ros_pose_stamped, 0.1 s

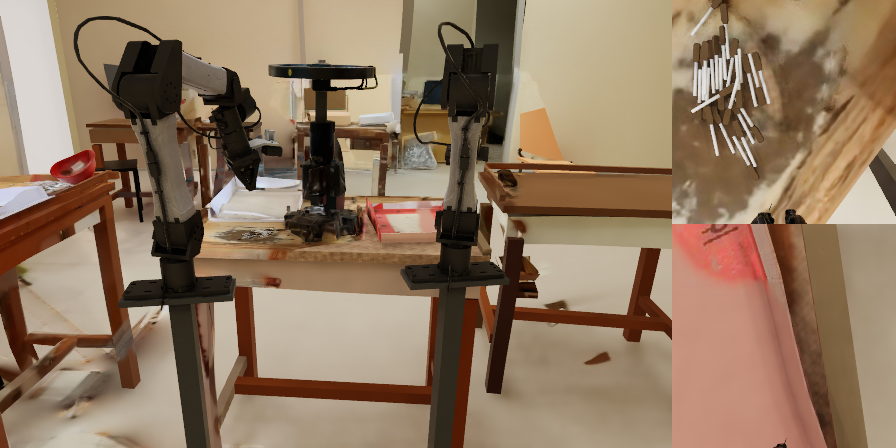R 257 -397 134, 24 -11 -96, -41 -91 0, 0. L 256 146 145, 16 -25 -96, -94 -34 -7, 7. Camera -873 83 413, 94 -12 -31, -13 -99 0
right_pose: {position: {x: 0.2573, y: -0.3968, z: 0.1340}, orientation: {x: 0.968, y: -0.210, z: 0.133, w: 0.030}}
right_gripper: {position: 0.0000}
left_pose: {position: {x: 0.2564, y: 0.1456, z: 0.1446}, orientation: {x: 0.807, y: -0.572, z: 0.139, w: 0.054}}
left_gripper: {position: 0.0067}

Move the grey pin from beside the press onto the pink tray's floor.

right_pose: {position: {x: 0.2572, y: -0.3969, z: 0.1339}, orientation: {x: 0.968, y: -0.210, z: 0.133, w: 0.030}}
left_pose: {position: {x: 0.2397, y: 0.1138, z: 0.1424}, orientation: {x: 0.840, y: -0.504, z: 0.179, w: 0.092}}
left_gripper: {position: 0.0066}
